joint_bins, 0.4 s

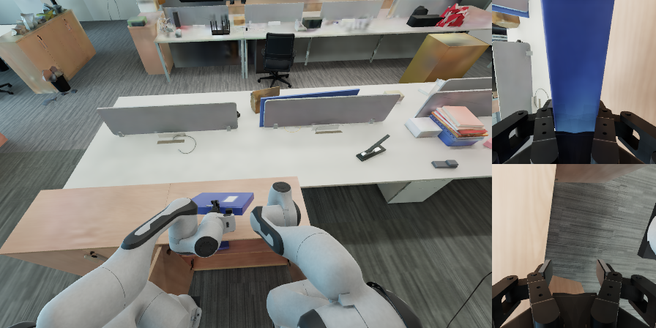R joints 8 -28 1 -164 6 127 39, 290 -192 599, -17 5 -98, -97 -19 16, 53. L joints -31 -38 3 -168 74 157 -49, 377 63 704, 73 1 -69, -69 -4 -73, 35. Camera -45 -65 1558, 62 -2 -78, -5 -100 -2

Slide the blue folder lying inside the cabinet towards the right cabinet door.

140 152 131 121 139 153 118 110 118 123 161 128 109 145 175 0
